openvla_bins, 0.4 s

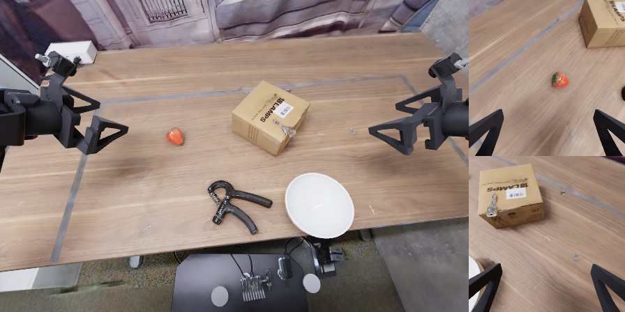R 316 -77 425, -47 -17 87, 77 -55 31, 99. L -259 -80 426, 48 -16 86, 76 56 -32, 99. Base. Camera 501, 0 -49 -87

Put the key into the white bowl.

128 128 128 128 128 128 252 128 128 128 128 128 128 253 136 127 128
